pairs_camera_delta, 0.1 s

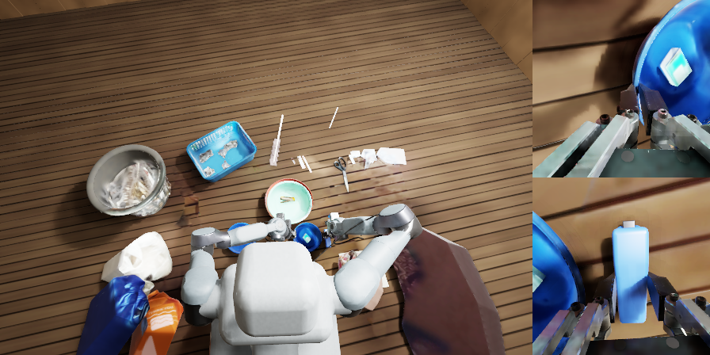R 368 361 1466, 2 41 91, 100 -4 0, 31. L 162 354 1442, 38 37 85, 92 -19 -33, 5. Camera 1517, -1 -40 -92

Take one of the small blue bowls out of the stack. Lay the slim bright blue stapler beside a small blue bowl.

R: position x=-1 y=+2 z=+0 rotation rx=-0.2 ry=-0.1 rz=+0.6 grip=+20 | L: position x=-2 y=+3 z=+1 rotation rx=-0.2 ry=-0.3 rz=+0.3 grip=+21
